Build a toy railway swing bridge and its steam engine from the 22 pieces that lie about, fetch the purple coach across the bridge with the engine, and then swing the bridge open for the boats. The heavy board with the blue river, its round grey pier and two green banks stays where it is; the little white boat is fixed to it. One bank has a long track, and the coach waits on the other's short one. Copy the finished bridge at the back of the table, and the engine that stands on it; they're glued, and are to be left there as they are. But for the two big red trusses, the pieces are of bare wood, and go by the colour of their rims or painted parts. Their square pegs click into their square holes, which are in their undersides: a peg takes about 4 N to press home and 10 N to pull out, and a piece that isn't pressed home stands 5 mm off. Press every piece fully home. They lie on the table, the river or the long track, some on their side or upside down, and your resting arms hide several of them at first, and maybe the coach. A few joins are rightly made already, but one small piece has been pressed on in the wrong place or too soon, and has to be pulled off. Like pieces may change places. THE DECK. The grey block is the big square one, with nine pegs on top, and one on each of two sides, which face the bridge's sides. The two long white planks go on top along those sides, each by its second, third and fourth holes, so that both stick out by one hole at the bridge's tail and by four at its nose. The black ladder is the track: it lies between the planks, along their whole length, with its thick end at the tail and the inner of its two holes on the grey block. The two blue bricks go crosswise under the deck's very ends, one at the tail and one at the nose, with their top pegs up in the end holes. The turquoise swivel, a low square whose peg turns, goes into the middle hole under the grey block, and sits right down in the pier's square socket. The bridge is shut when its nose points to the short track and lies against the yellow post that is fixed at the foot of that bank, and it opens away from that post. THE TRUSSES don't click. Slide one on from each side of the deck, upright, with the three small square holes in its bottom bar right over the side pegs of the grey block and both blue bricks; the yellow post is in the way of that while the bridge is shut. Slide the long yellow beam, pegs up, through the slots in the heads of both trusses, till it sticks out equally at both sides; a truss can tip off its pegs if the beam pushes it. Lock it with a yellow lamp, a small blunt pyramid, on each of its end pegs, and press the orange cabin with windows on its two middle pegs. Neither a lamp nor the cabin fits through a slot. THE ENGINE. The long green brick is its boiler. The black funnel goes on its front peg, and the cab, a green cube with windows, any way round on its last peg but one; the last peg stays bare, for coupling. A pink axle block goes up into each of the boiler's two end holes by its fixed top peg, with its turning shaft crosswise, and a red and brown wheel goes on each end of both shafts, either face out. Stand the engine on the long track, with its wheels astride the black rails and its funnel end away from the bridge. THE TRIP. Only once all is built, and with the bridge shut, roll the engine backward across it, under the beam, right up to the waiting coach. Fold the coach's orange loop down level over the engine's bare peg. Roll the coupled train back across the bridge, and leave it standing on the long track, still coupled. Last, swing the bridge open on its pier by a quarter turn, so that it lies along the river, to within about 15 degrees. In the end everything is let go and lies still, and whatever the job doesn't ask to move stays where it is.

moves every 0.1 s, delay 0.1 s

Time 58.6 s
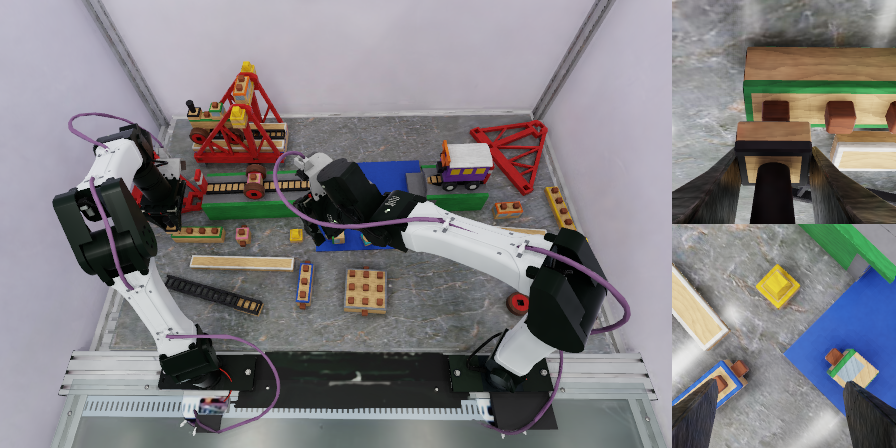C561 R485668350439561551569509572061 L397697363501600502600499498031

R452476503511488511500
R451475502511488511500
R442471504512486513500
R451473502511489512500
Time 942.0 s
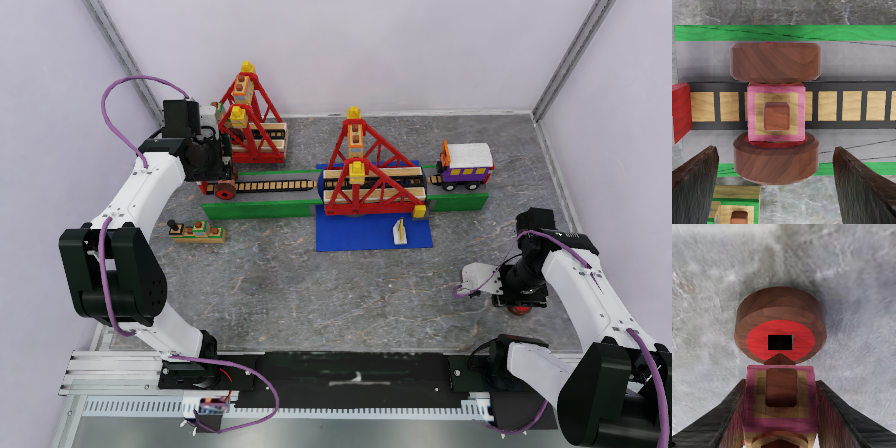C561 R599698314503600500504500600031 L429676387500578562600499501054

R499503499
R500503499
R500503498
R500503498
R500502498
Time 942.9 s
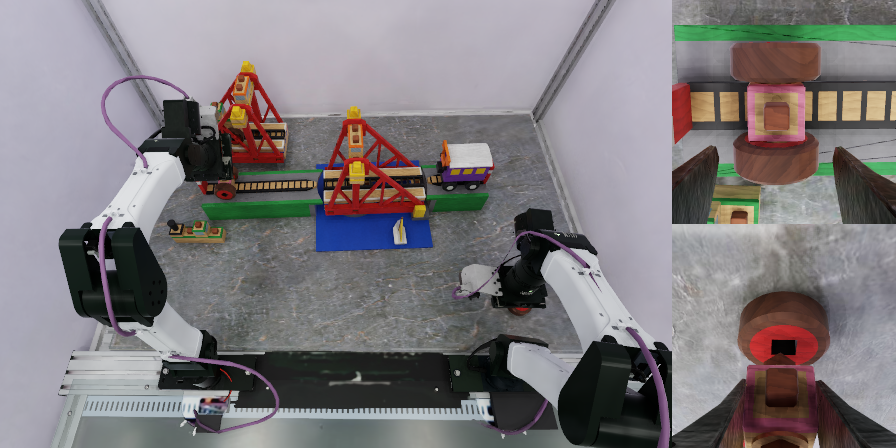C561 R598699313503600499502501600031 L429676387500578562600499501054

R501501501500511500490
R501500502500516501490
R502499503501520501490
R502497505502522500490
R502495507503523500490
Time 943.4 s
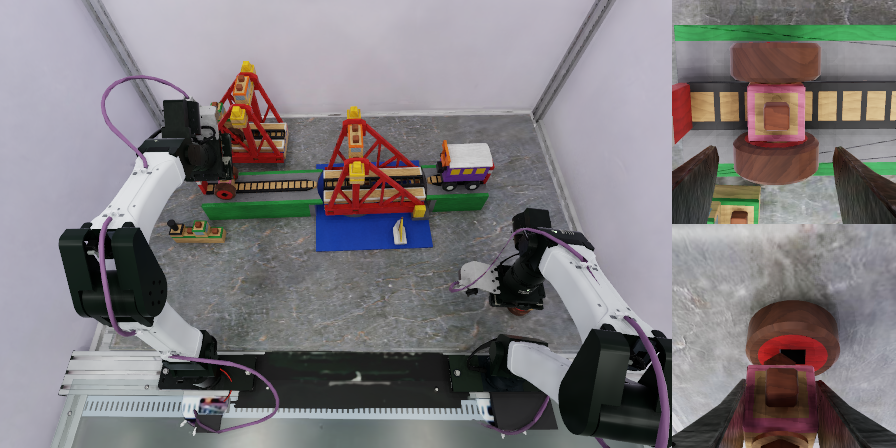C561 R598700312502600496512504599031 L429676387500578562600499501054

R503493509504523499490
R504492511504524499490
R504492511504524500490
R504493511504524500490
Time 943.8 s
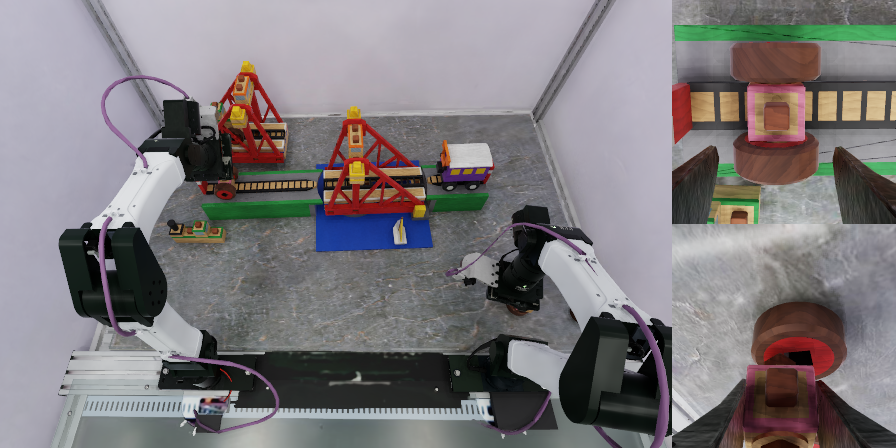C561 R598701313501600495529505596031 L429676387500578562600499501054

R504493510504524500490
R503493510504524499490
R503493511504524499490
R503493511504524499490
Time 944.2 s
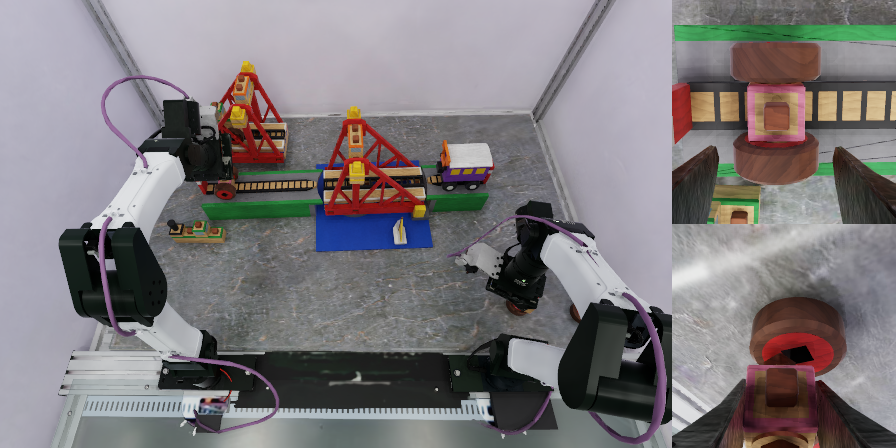C561 R598701313500600494547505588031 L429676387500578562600499501054

R504493511504524499490
R504493511504524499490
R504493511504524500490
R503493511504524500490
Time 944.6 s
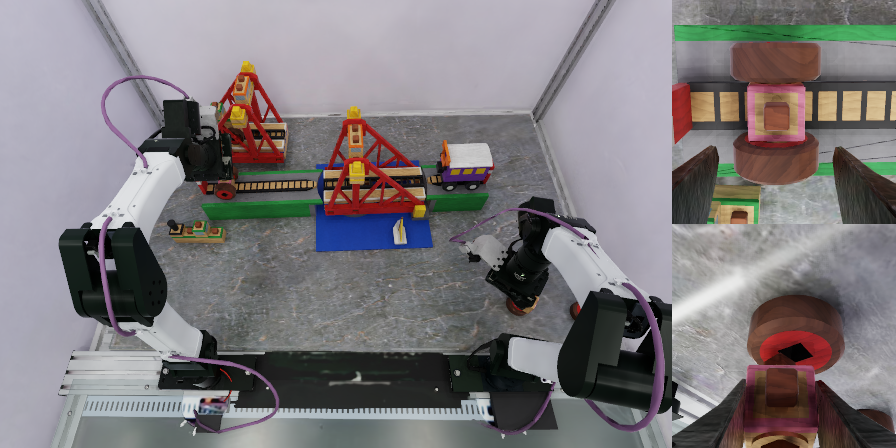C561 R599701314500600494562505578031 L429676387500578562600499501054

R503493511504519499490
R502494510504513499490
R502494509504508499490
R502494509504506499490
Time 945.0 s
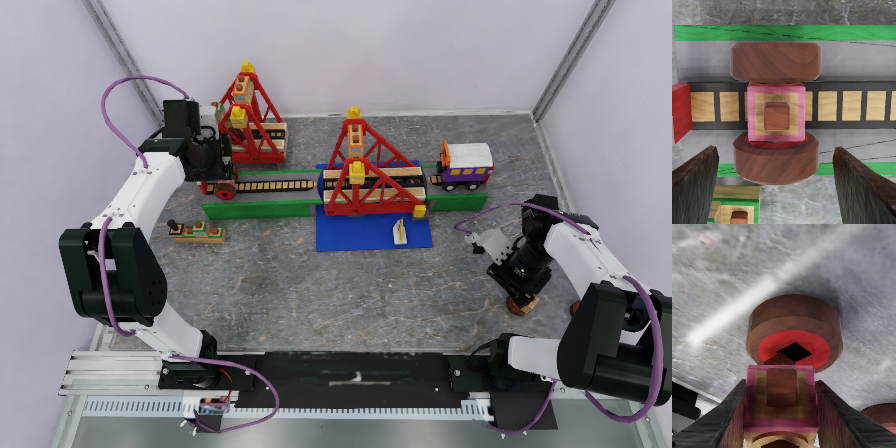C561 R599701314499600494572504569031 L429676387500578562600499501054

R503494509504505499490
R503494509504505499490
R503494508503504499490
R502496506502502500490
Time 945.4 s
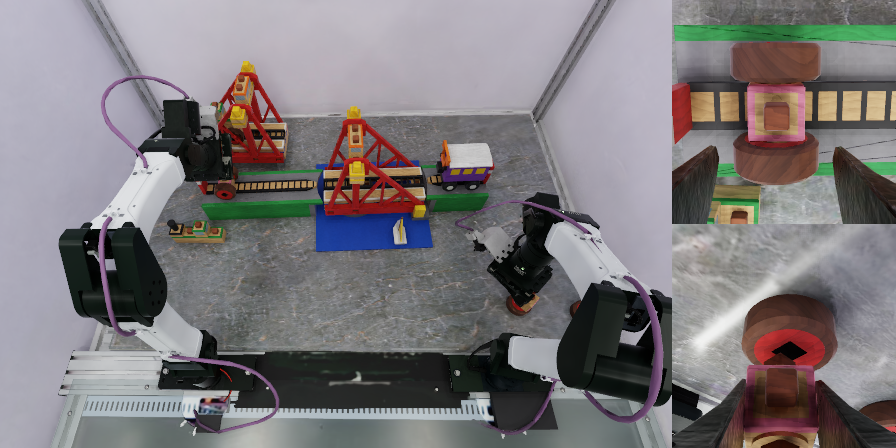C561 R599700316500600496575503566031 L429676387500578562600499501054

R501498503
hold
hold
hold
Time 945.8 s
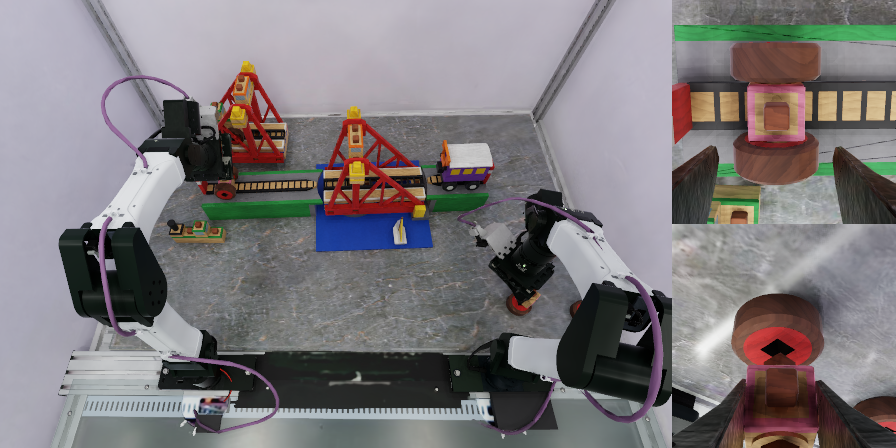C561 R599699317500600498576502565031 L429676387500578562600499501054

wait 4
R500501500
R501502500
R501503500
R501503501
R501503501
R500503501
R500502501
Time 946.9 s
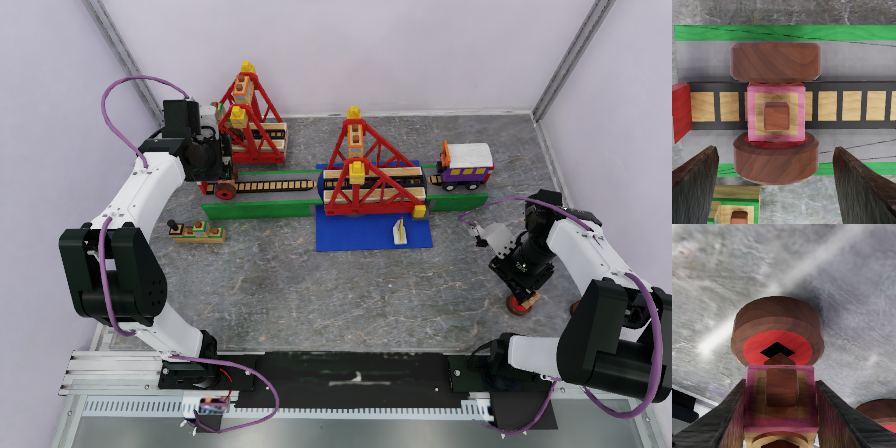C561 R600700317499600497576502565031 L429676387500578562600499501054

R500502500
R500502500
R500502500
R500502499
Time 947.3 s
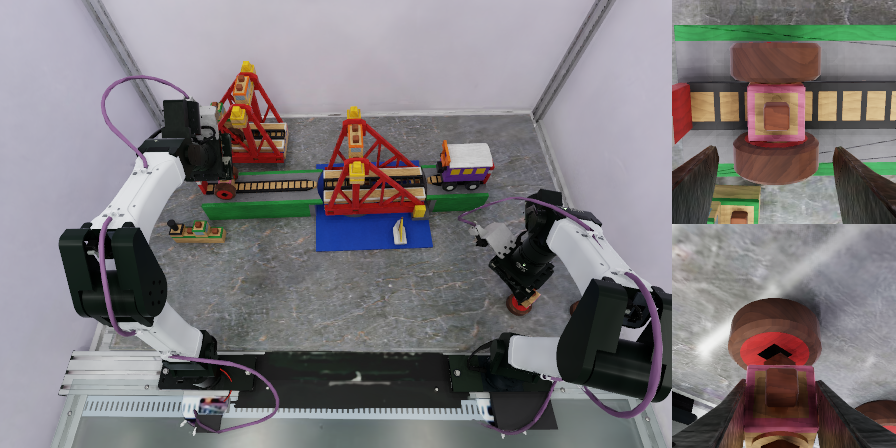C561 R600700317499600498576502565031 L429676387500578562600499501054

R500502498
R499502498
R499502497
R499502497
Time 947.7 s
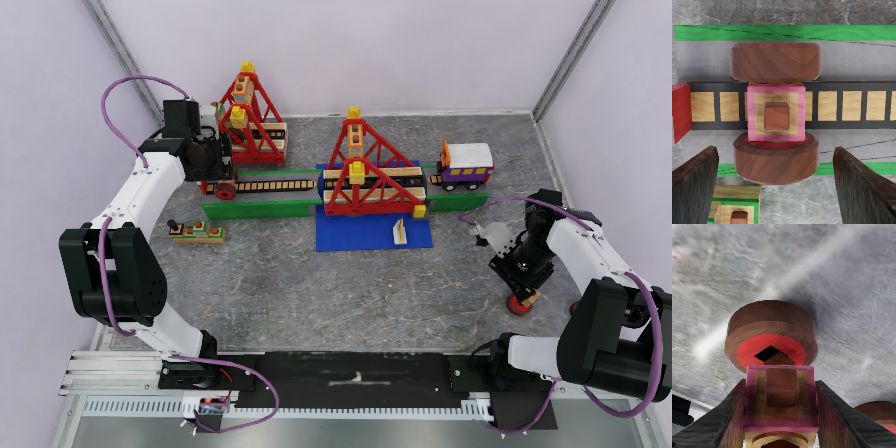C561 R600700318500600498576502565031 L429676387500578562600499501054

R499502497
R499501497
hold
hold
hold
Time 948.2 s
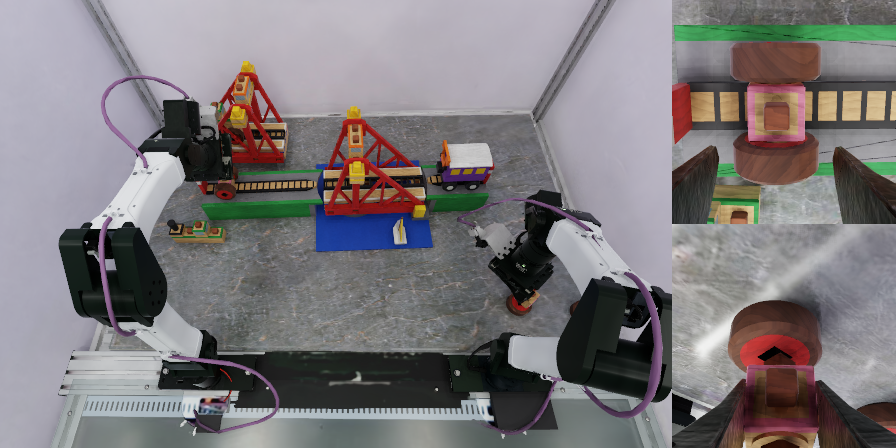C561 R600700317499600497576502565031 L429676387500578562600499501054

hold
hold
R499500499
hold
R498499499
R498499499
R498499499
R498499500
R498499500
R498498500
R499498500
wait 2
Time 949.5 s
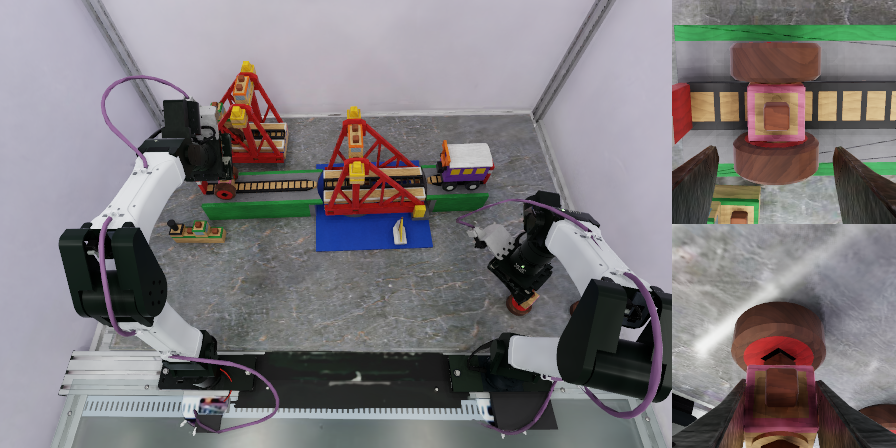C561 R599701317499600497575502566031 L429676387500578562600499501054

hold
hold
hold
R500500501
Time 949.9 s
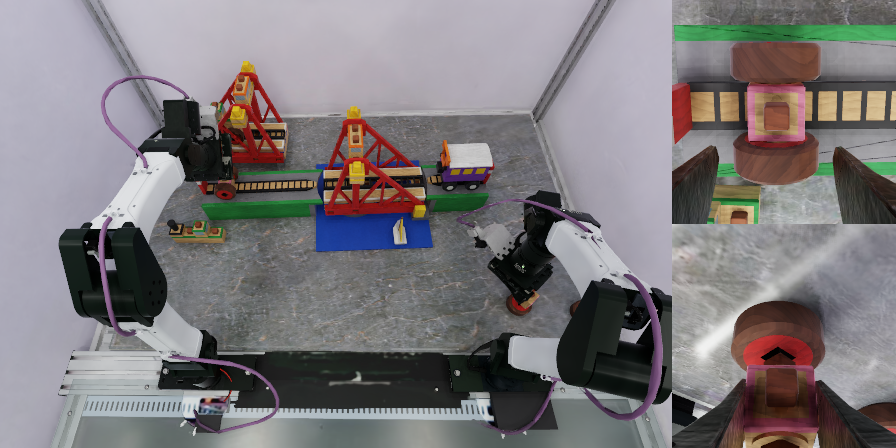C561 R599700317499600498576502565031 L429676387500578562600499501054

R500501500
hold
R500502499499499500490
R500503499
R499504498
R499505498
R500506498
R500505499
R501504500
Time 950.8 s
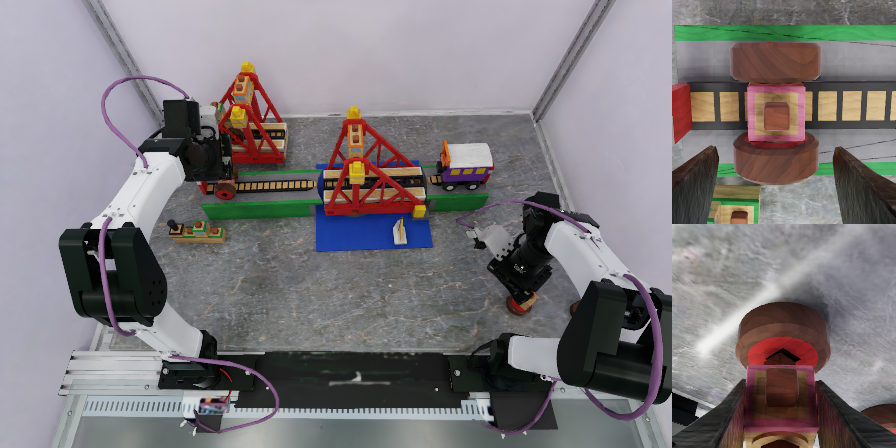C561 R599701316499600497576502565031 L429676387500578562600499501054

R501504500
R501504500
R501504500
R501503500
R501502500
R501502500
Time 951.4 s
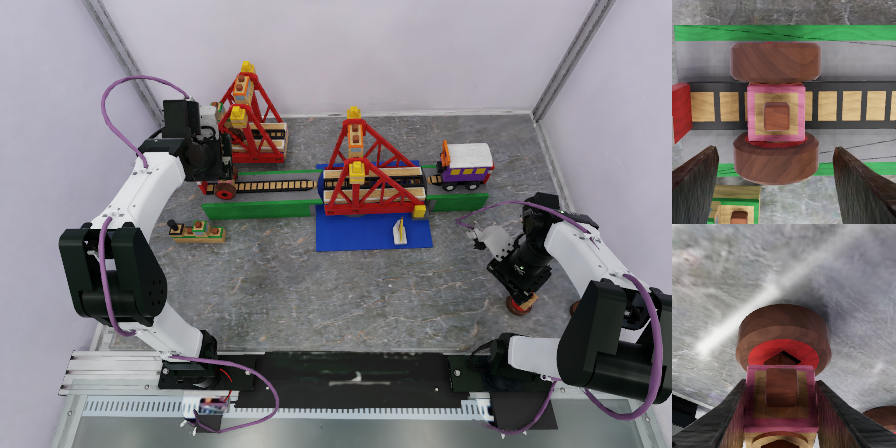C561 R599701316499600497576502565031 L429676387500578562600499501054

R501502500
R501502501
R502501501
R502501502
R502502502
R502502502
R502502502
R502502502
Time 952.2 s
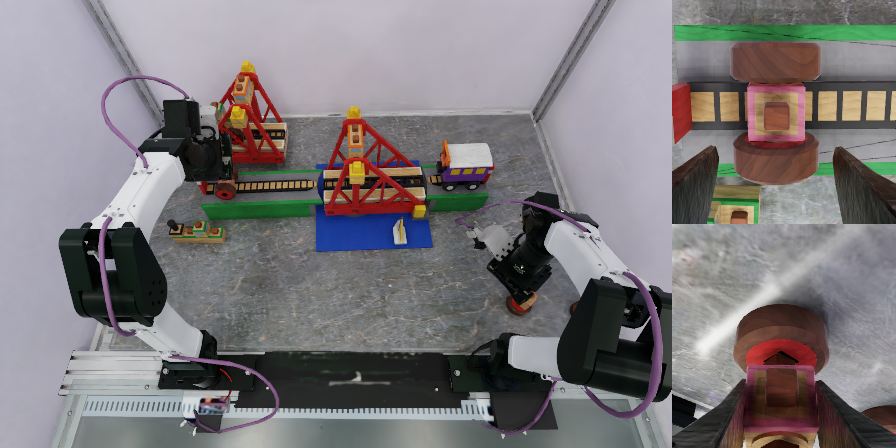C561 R599701316500600497576502565031 L429676387500578562600499501054

R501503502
R501503502
R501503502
R501503502
R501503502
R501503502
R501503502
R501503502
R501503502
R501503502
R501501501
R500499500
R500498500
R500498500
R501498500500503500490
R501498500500506500490
R502498501500510500490
R502498501500513500490
R502498502500514500490
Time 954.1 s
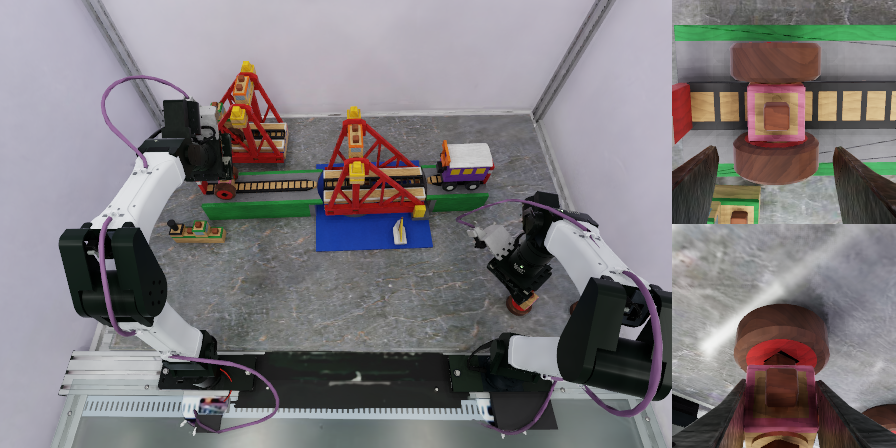C561 R599701316500600496578502563031 L429676387500578562600499501054

R502497503501514500490
R501497503501511500490
R501497503501508500490
R501497503501505501490
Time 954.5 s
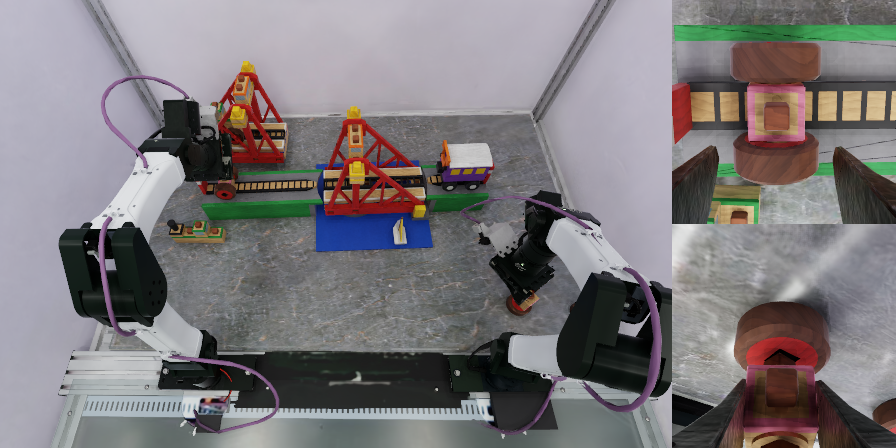C561 R600701316500600496584502555031 L429676387500578562600499501054

R501497503501504501490
R501497503501503501490
R501497503
R500497503
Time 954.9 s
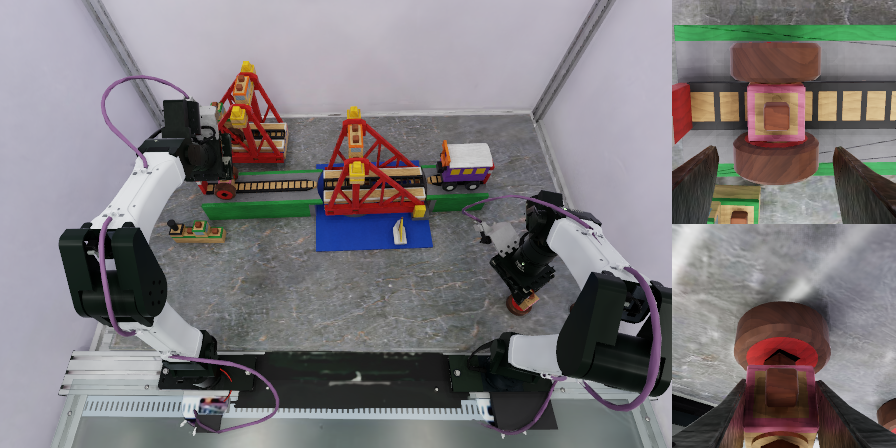C561 R600701316500600496585502553031 L429676387500578562600499501054

R500497503
R500497503
R501497502
R501498501
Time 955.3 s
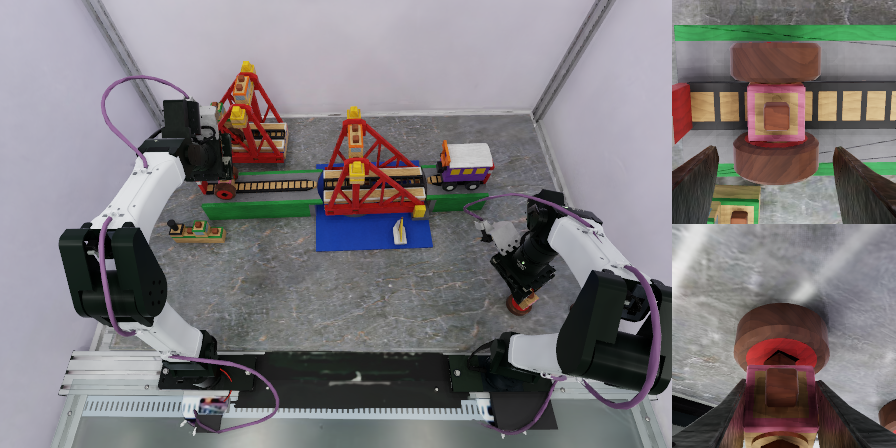C561 R600701317499600497586503551031 L429676387500578562600499501054

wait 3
R500499500500496499490
R500499500500494499490
R499499500500490499490
R500499499500487499490
R499499499500484499490
